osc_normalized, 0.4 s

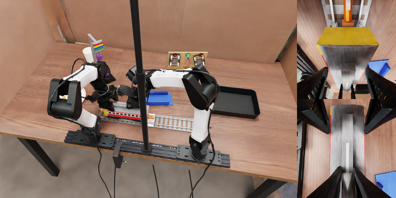R 169 111 103, 0 48 -88, 100 1 1, 18. L 167 189 98, 4 -36 -93, 100 3 3, 62. Camera -472 -96 919, 65 11 -75, 17 -99 0

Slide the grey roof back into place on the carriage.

[0.004, -0.045, -0.044, -0.041, 0.008, -0.009, 0.68, -0.005, 0.018, 0.015, 0.015, 0.006, 0.003, -0.32]
